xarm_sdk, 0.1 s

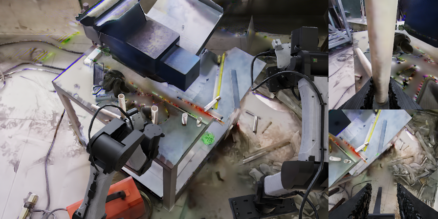R 272 -329 303, 46 0 -89, -2 -100 -1, 38. L 381 128 39, 91 38 -18, 38 -93 -6, 20. Camera -249 88 1106, 51 -9 -85, -17 -98 0
right.set_servo_cartesian([272.3, -328.6, 302.7, -179.6, -27.4, -1.2])
right.set_gripper_position(343)
left.set_servo_cartesian([381.5, 127.6, 38.5, -162.2, -79.1, 4.6])
left.set_gripper_position(183)

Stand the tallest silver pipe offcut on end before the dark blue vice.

right.set_servo_cartesian([272.2, -328.4, 302.8, -179.5, -27.4, -1.2])
right.set_gripper_position(345)
left.set_servo_cartesian([384.0, 124.1, 47.7, -182.2, -81.7, 25.8])
left.set_gripper_position(0)
